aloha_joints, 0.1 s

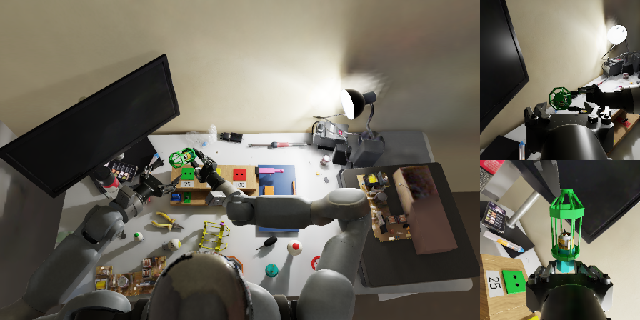R joints -5 64 -80 91 29 -10 43, 577 96 158, 81 58 -14, 48 -49 72, 34. L joints 84 -32 -25 -126 -43 25 3, 482 151 242, 76 -52 -39, -61 -78 -13, 77. Camera -20 -39 1305, 44 -3 -90, -2 -100 2
[1.462, -0.550, -0.433, -2.197, -0.755, 0.429, 0.058, 0.76, -0.095, 1.114, -1.400, 1.587, 0.511, -0.167, 0.744, 0.33]

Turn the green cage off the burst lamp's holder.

[1.376, -0.551, -0.370, -2.146, -0.765, 0.429, 0.084, 0.75, -0.095, 1.114, -1.400, 1.587, 0.511, -0.167, 0.744, 0.00]
